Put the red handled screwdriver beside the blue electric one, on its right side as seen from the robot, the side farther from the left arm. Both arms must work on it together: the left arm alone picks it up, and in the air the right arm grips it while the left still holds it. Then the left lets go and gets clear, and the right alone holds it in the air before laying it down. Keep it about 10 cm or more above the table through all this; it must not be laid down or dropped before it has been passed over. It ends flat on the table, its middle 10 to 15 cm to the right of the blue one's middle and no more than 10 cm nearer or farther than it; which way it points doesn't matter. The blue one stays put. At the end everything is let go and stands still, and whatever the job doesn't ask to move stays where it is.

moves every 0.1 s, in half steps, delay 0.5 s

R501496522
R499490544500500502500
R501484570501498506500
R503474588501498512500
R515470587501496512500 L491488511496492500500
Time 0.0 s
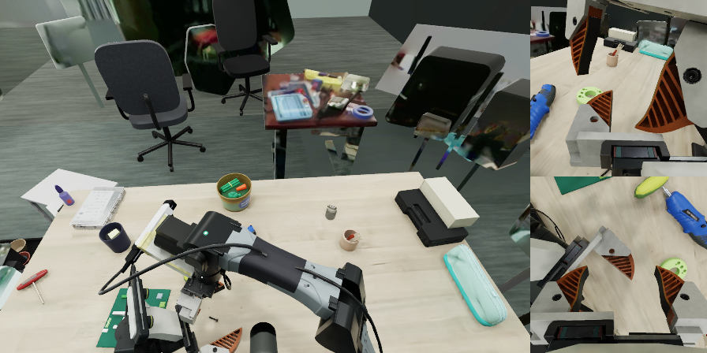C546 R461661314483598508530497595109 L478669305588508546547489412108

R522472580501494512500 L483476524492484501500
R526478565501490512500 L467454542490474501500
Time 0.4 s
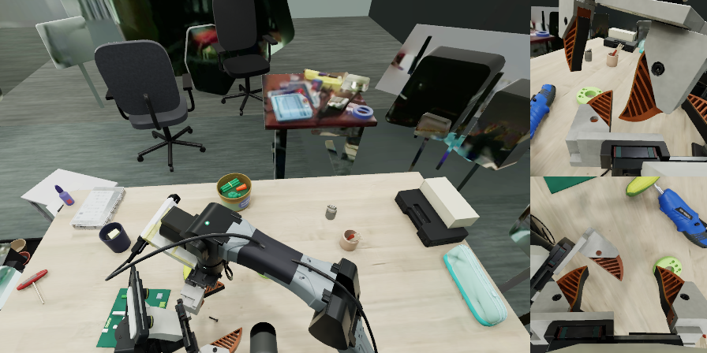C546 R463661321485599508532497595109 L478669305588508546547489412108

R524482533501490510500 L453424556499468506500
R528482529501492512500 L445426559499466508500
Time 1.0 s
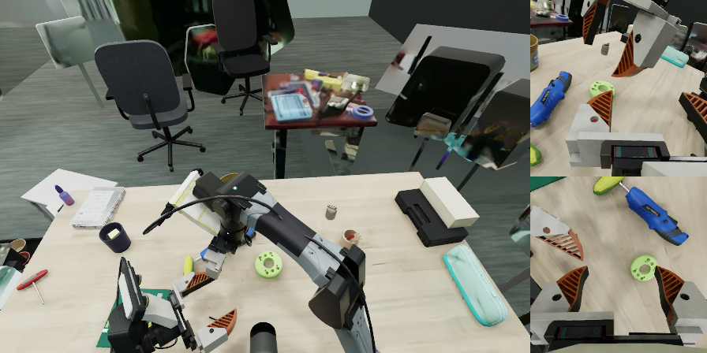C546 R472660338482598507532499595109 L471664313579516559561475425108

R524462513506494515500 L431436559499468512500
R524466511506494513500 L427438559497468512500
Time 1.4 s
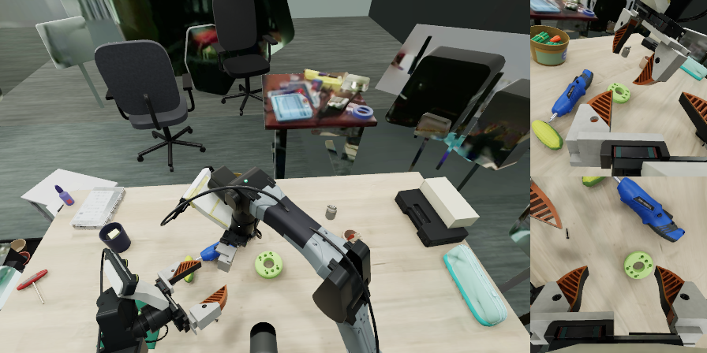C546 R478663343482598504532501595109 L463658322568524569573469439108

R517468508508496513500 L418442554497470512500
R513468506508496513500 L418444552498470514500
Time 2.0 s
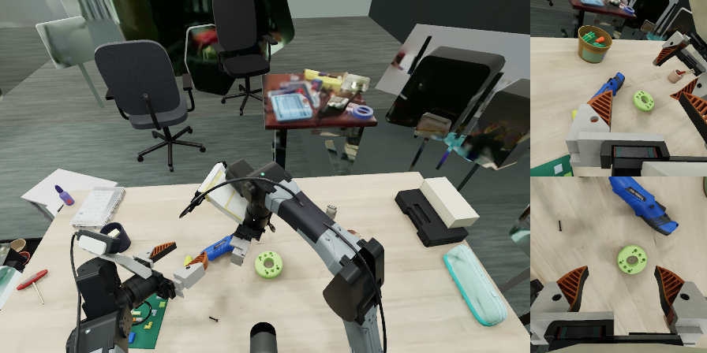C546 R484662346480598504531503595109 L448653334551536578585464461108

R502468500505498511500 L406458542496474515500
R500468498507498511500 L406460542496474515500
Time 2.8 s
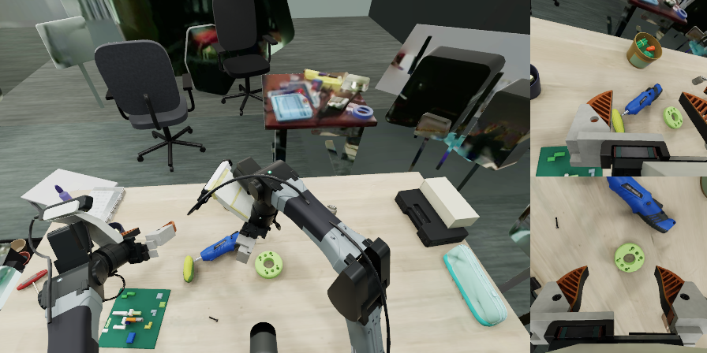C546 R487662347478598504530503595109 L422650348526552581593463494108

R500506498 L398478521492478513500
R500506500 L396480519492478513500
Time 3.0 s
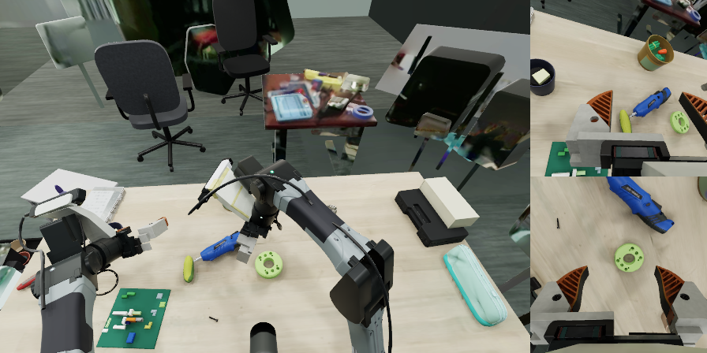C546 R487660347477597505530502596109 L415651351520557580593463503108

R500506500 L397482517492478515500
R500504500 L397486513492480515500
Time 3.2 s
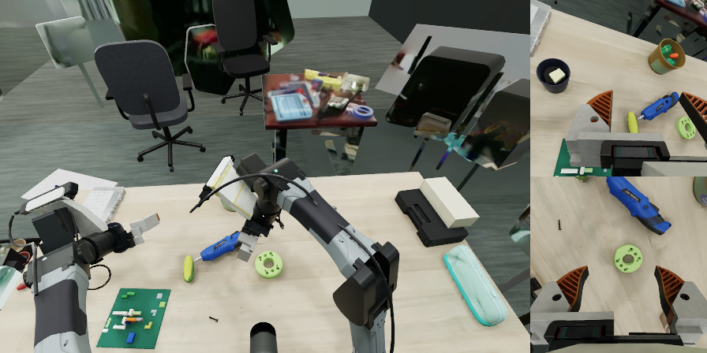C546 R487657347474596507529501596109 L407652353514561578593464512108

R500504500 L397488511490480513500
R500504500 L396490507490480513500
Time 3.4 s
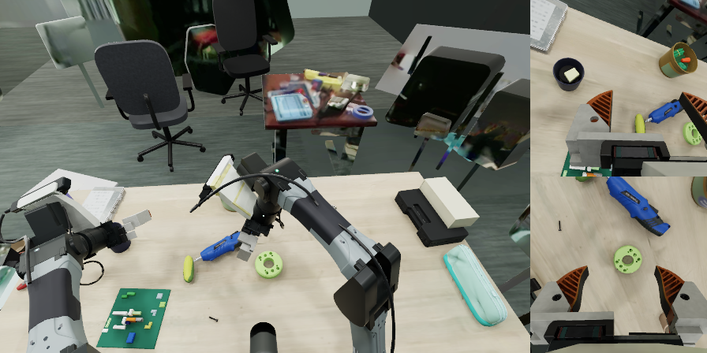C546 R487657347474596507529501596109 L400653354509565575592465519108

R500504500 L396492505490480513500
L397496501490480513500
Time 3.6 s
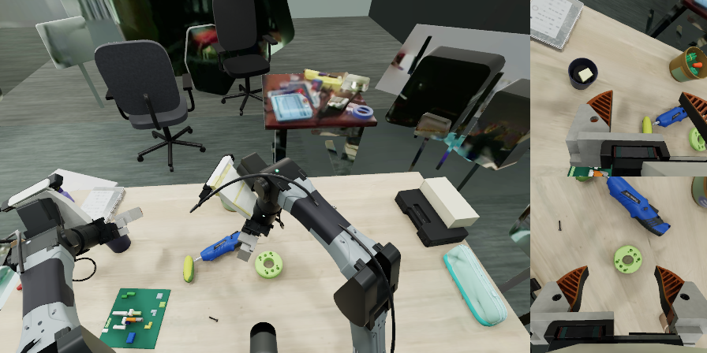C546 R487657347474596507529501596109 L394654355505568573591466525108

L397496499490482513500
L399500494487482512500
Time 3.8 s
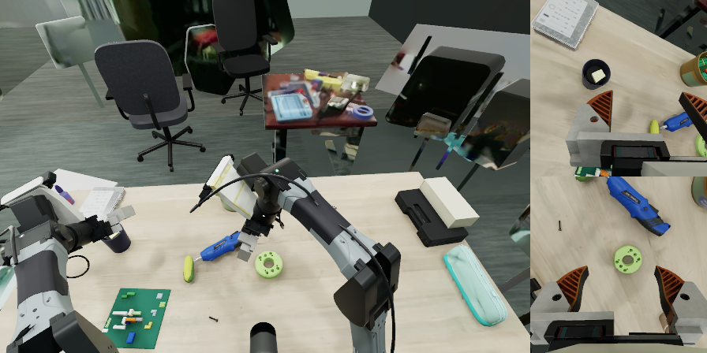C546 R487657347474596507529501596109 L387656356501571570589468531108

L396502493487482512500
L398504492487482512500
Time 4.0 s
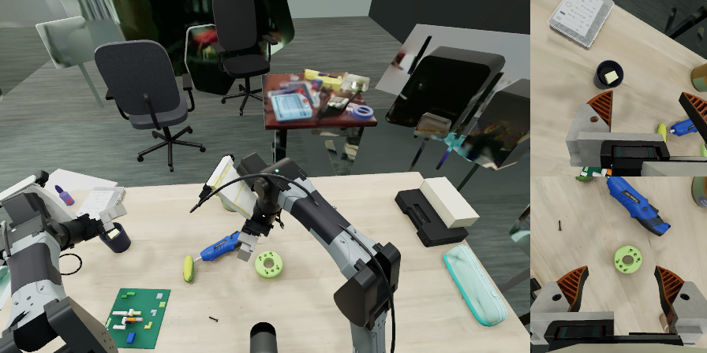C546 R487657347474596507529501596109 L380658356497575567588470538108

L400508488487484512500
L401510484487484512500
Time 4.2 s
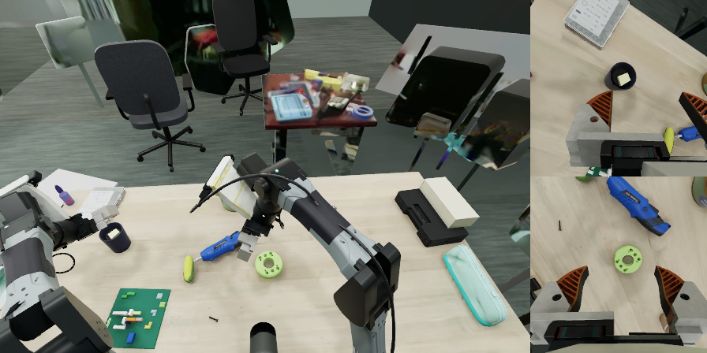C546 R487657347474596507529501596109 L372661355493578562585472545108

L401510482487484512500
L403514478487484512500
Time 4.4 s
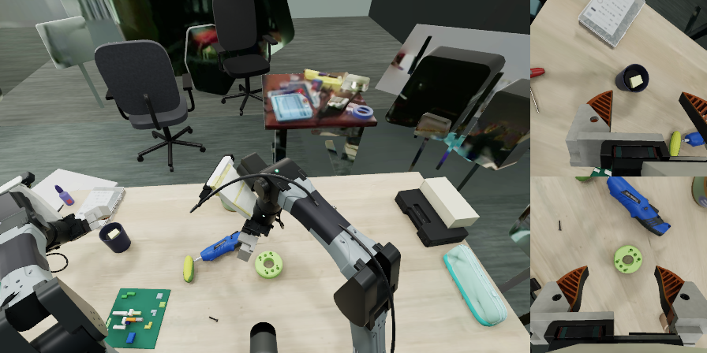C546 R487657347474596507529501596109 L367663355491581559583474549108

L404516476487484512500
L408518473485484510500
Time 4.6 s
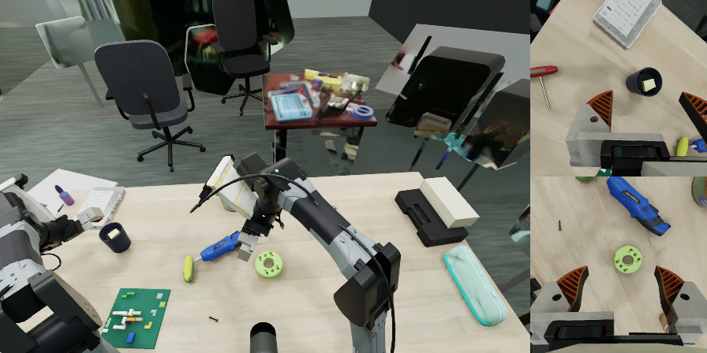C546 R487657347474596507529501596109 L360666354488583554581476554108

L408520469485486510500
L407522467485486510500
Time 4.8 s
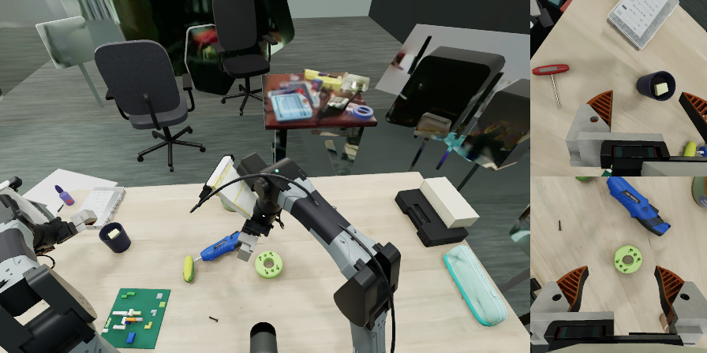C546 R487657347474596507529501596109 L354669352486586550578479559108

L411524465485486510500
L413528462485486508500
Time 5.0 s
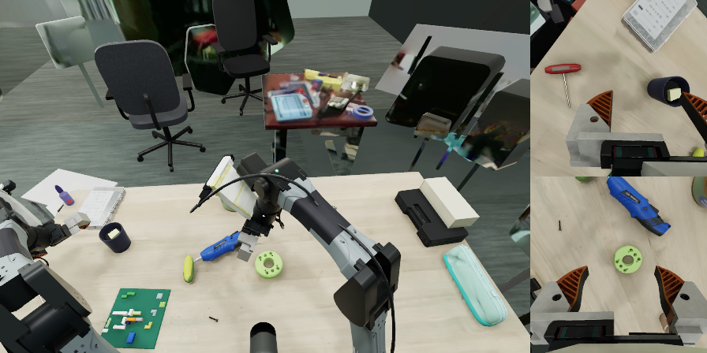C546 R487657347474596507529501596109 L348672350484588545575481563108

L417530464485488508500
L421528465487488508500
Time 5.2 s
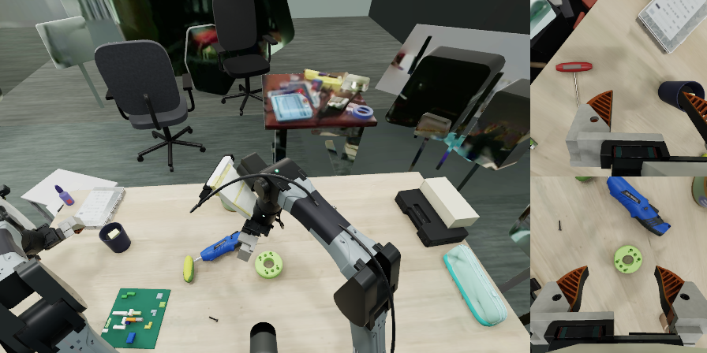C546 R487657347474596507529501596109 L341677348482590539572485568108

L436514474491492509500
L445508479493494509500
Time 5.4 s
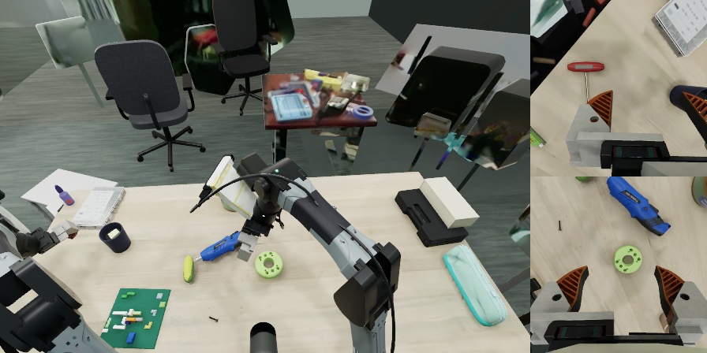C546 R487657347474596507529501596109 L335681345481592535569487572108

L450504484495496511500
L452506486495496509500
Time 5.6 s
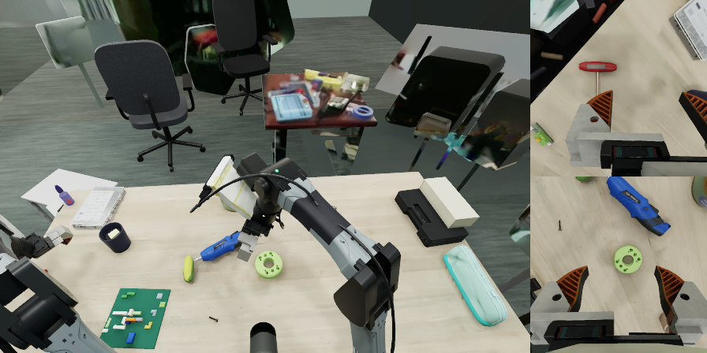C546 R487657347474596507529501596109 L330685342481593530566490575108

L456508485495496509500
L456504487495498509500
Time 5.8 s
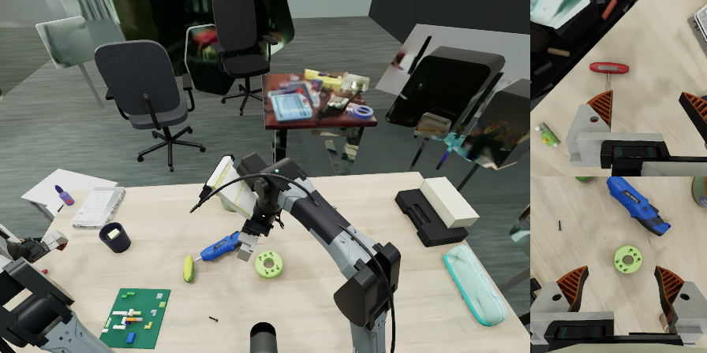C546 R487657347474596507529501596109 L326689339480595526563492577108

L460500489497498508500
L463496491497498508500
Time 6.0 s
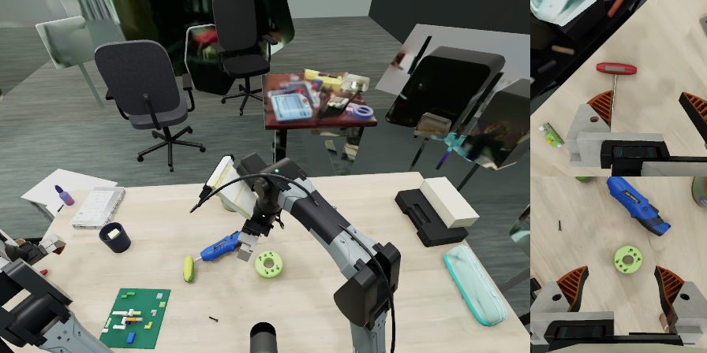C546 R487657347474596507529501596109 L325690338480595524563493578108

L465496490497498508500
L463496491497498508500
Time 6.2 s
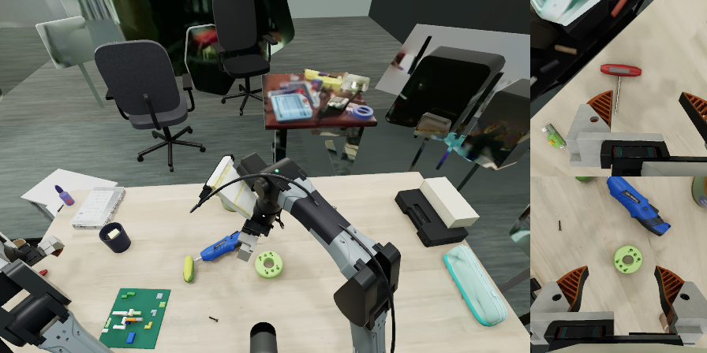C546 R487657347474596507529501596109 L323693337480595522561495579108

L465496490497498508500
L469494492499500508500
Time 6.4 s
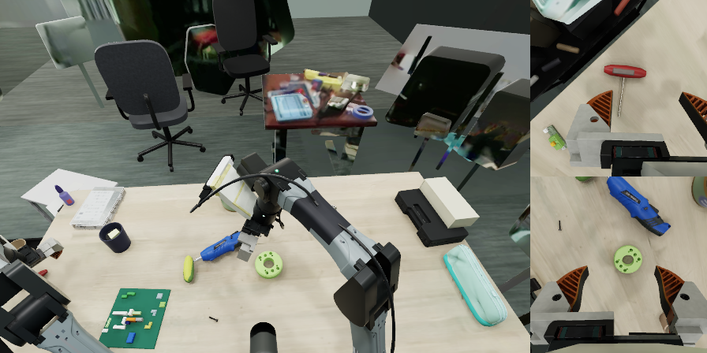C546 R487657347474596507529501596109 L321695336480596521561496579108

L473490493499500508500
L475486495501500508500
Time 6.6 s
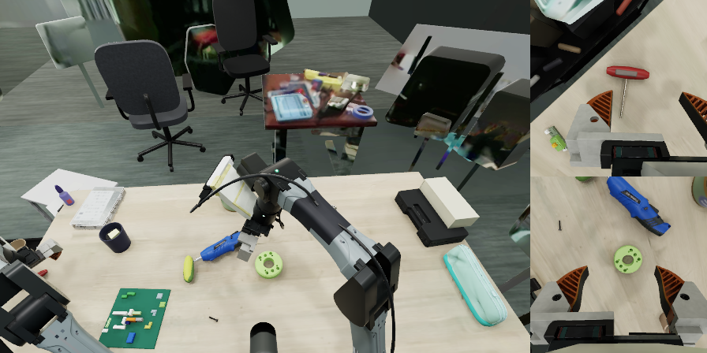C546 R487657347474596507529501596109 L320695336479596520560496580108

L475486495501500508500
L475486497501500508500
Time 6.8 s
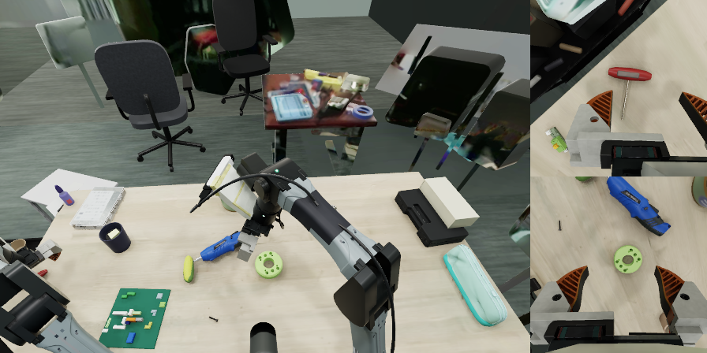C546 R487657347474596507529501596109 L320696336479596520560497580108

L475486497501500508500
L478488499501500508500
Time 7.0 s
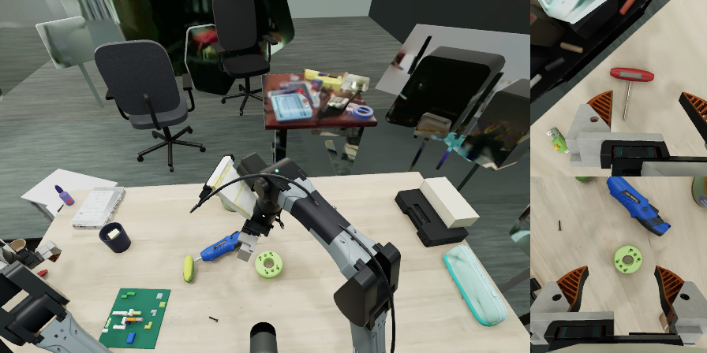C546 R487657347474596507529501596109 L319697335479596519560497580108

L486492498
L492498501
L494498501
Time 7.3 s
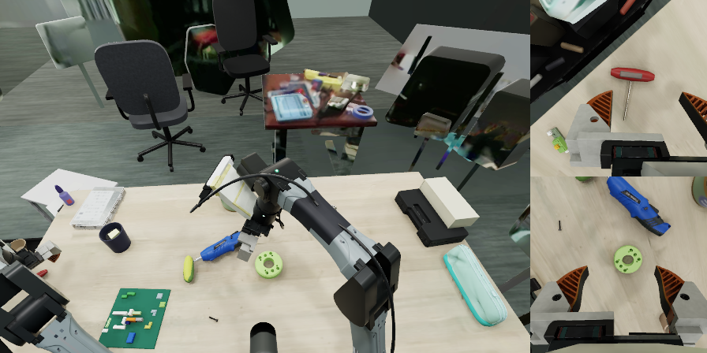C546 R487657347474596507529501596109 L319697335479596519560497580108

hold
hold
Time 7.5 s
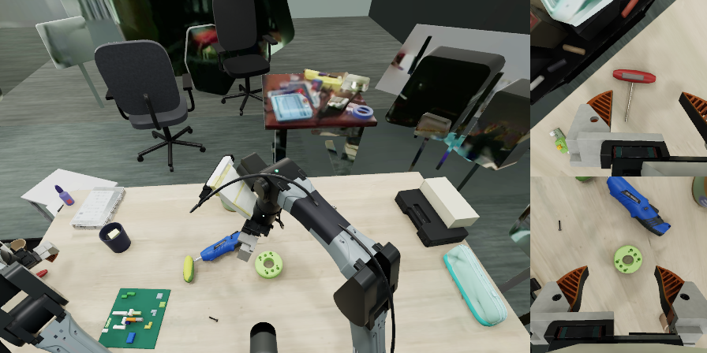C546 R487657347474596507529501596109 L317695334477595519560498580108

hold
hold
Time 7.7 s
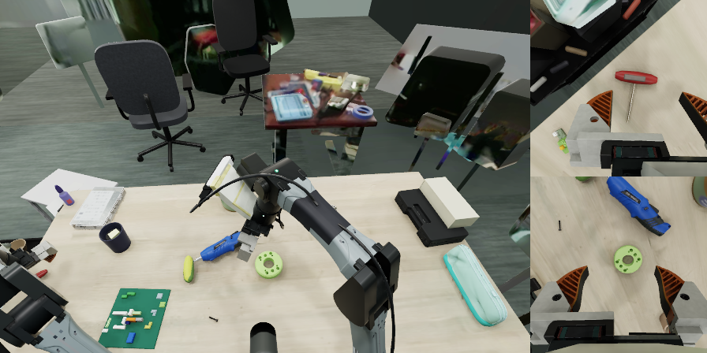C546 R487657347474596507529501596109 L317695334477595519560499580108

L481518506500508500500
L467532510500514500500
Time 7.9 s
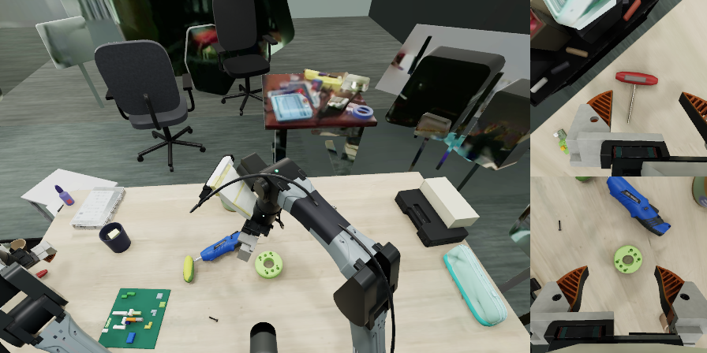C546 R487657347474596507529501596109 L316695334476595519560499580108

L475536507498514496500
L492544503497512492500
L499534506500510496500
L501526510504510498500
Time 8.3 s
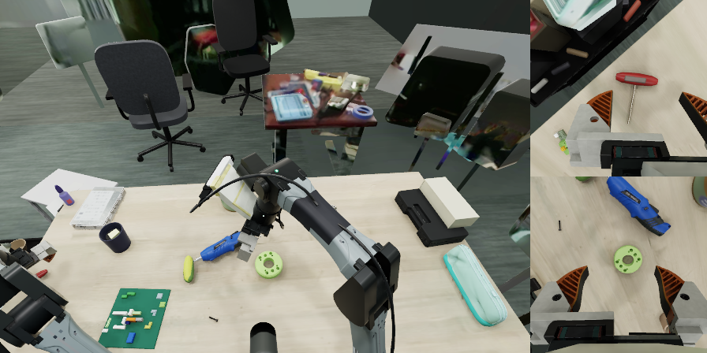C546 R487657347474596507529501596109 L315695335475595520560499580108

L501524510504508498500
L509530507503508494500
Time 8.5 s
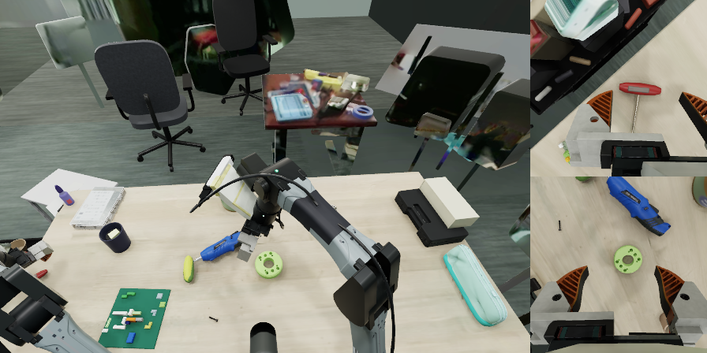C546 R487657347474596507529501596109 L311697335474594520562501578108

L513532504501506492500
L515532504501504492500
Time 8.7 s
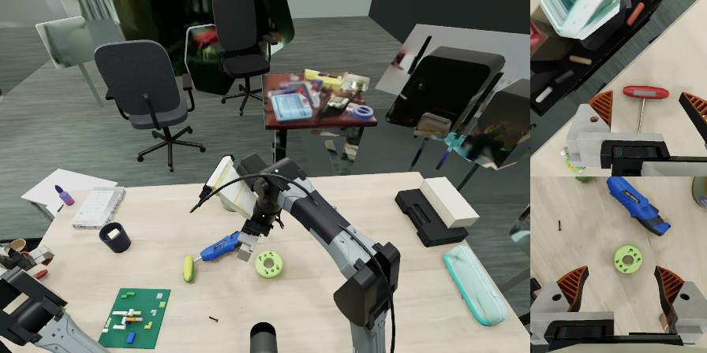C546 R487657347474596507529501596109 L310702335476595518564501577108

L517530504503504492500
L517532504503502492500
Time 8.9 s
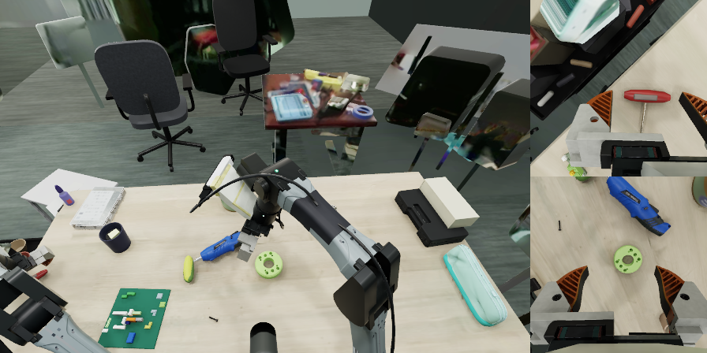C546 R487657347474596507529501596109 L308702336474594520566502575108

L522540501501502490500
L522534501501502490500
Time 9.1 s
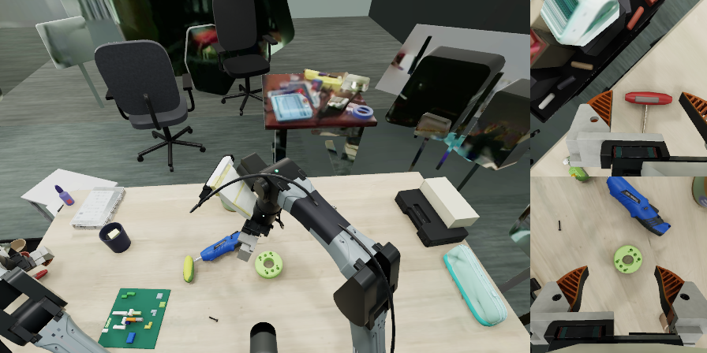C546 R487657347474596507529501596109 L308703336474595520566502575108

L524528501501502490500
L522522501501502490500
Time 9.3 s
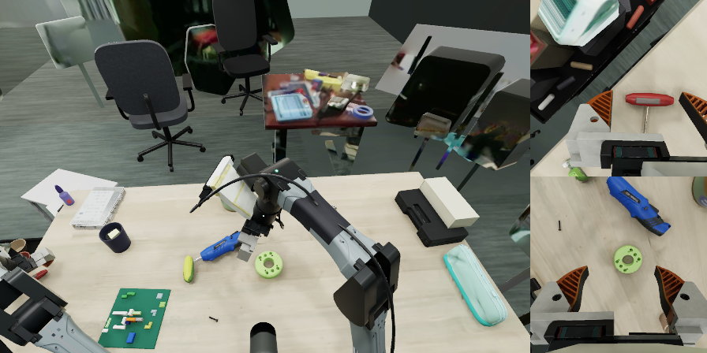C546 R487657347474596507529501596109 L307704336473594520567503575108

L524522501501502490500
L522520501501502490500
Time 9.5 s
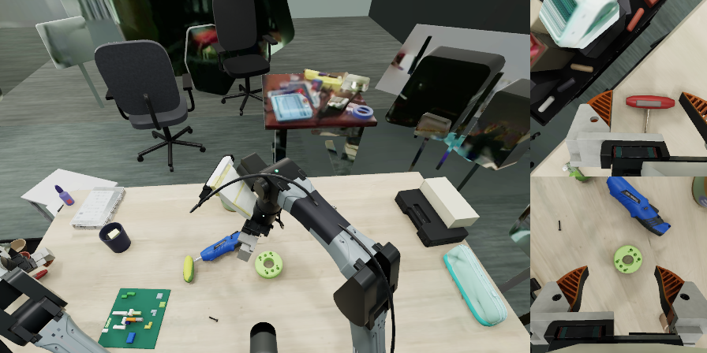C546 R487657347474596507529501596109 L307706336473594521567503575108

L522520501501502490500
L518514502501502492500
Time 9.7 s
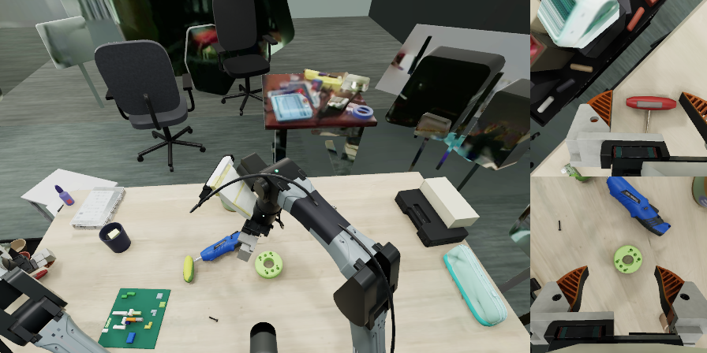C546 R487657347474596507529501596109 L307706336473594521567503575108

L516512502501502492500
L512506501
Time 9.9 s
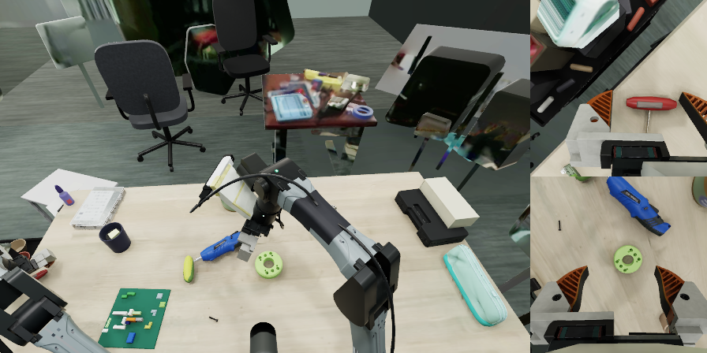C546 R487657347474596507529501596109 L307707336473594520567503575108

L506504501
hold
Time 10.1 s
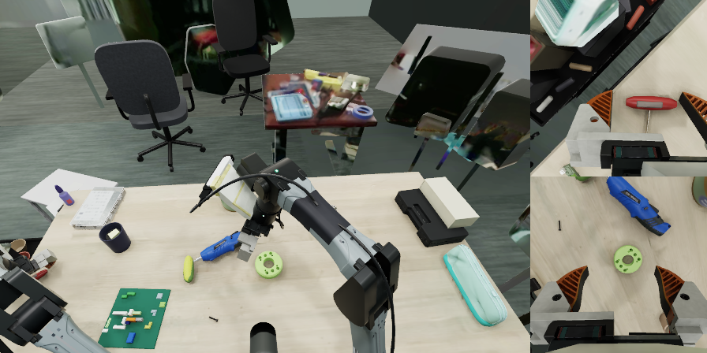C546 R487657347474596507529501596109 L307708336475595521567502574108

hold
hold
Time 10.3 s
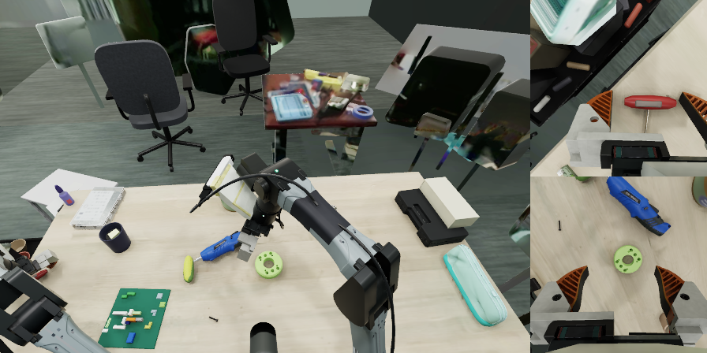C546 R487657347474596507529501596109 L309708336476595521567500574108

hold
hold
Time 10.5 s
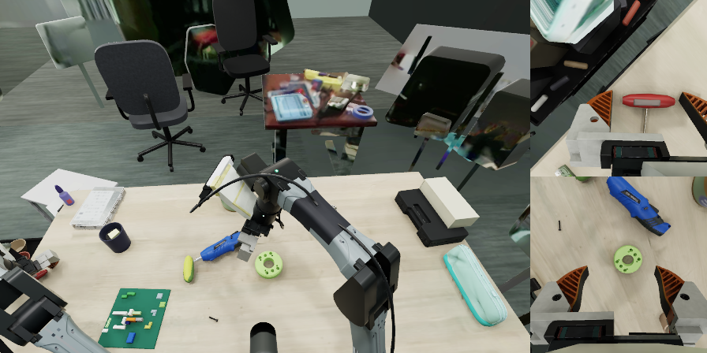C546 R487657347474596507529501596109 L309709336478595521567499574108

L498500500500500502460
L498500500500500502460
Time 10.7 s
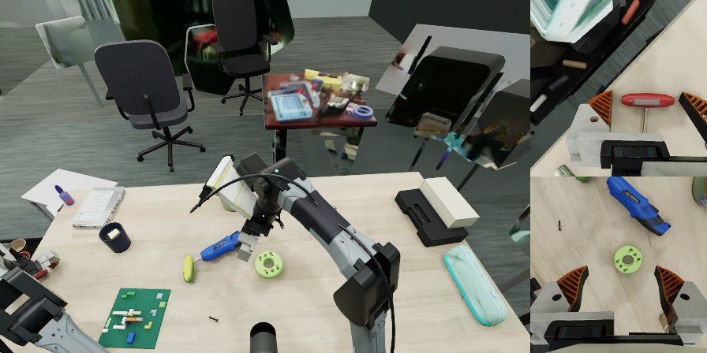C546 R487657347474596507529501596109 L310709336478595521567499574108

L500500500500500500460
L500500500500500500460
L498500500500500502460
